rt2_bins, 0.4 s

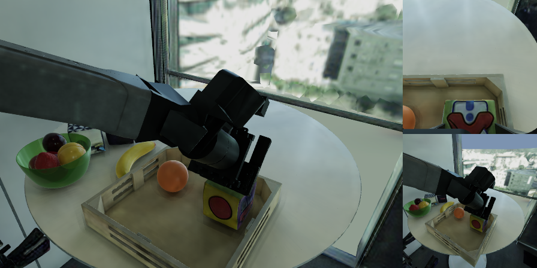R 516 -232 101, 77 3 -64, 2 -100 -2, 67. Camera 152 -406 433, 73 48 -50, 56 -83 2

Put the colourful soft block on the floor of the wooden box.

0 128 128 128 128 128 128 73
